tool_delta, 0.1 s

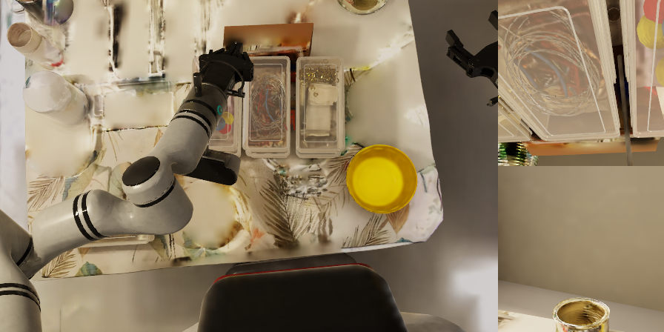R 274 654 302, -37 29 88, 92 -1 39, 64. L -86 696 306, 22 58 79, -97 5 24, 4. Camera 866, -9 98 16, 100 9 0

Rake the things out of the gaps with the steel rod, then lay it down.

L514500509500500500496
